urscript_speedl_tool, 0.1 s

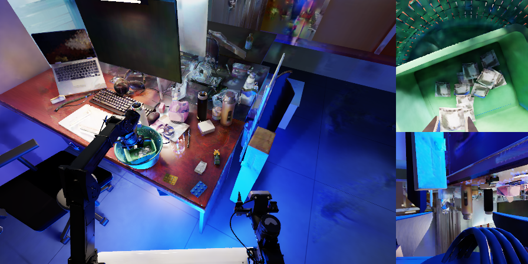R 223 751 303, -4 27 96, -100 -4 -3, 88. L -296 741 535, -6 96 27, 99 3 11, 19. Camera 839, 1 76 65, 100 -1 0

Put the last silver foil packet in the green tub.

speedl(in_tool([0.000, 0.000, 0.000, 0.00, 0.00, 0.00]), a=5) # right
rq_move(0) # right
speedl(in_tool([-0.012, 0.001, 0.083, -0.02, 0.04, 0.02]), a=5) # left
rq_move(214) # left
